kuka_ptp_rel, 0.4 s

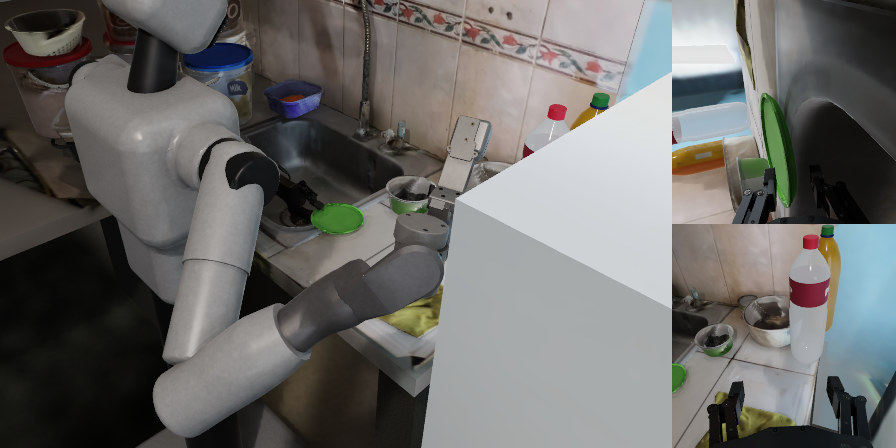R joints -49 30 91 -123 50 46 68, 252 -442 467, 90 35 -27, 36 -93 -2, 72. L joints -56 59 100 -101 43 -21 21, 351 19 163, 20 -95 -26, -6 25 -97, 30. Camera -392 -858 949, 55 60 -58, 74 -67 0

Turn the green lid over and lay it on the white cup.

L: PTP_REL {A1 0.12, A2 -0.93, A3 -0.03, A4 0.29, A5 -0.22, A6 0.52, A7 -0.38}
L: GRIP(29.8)
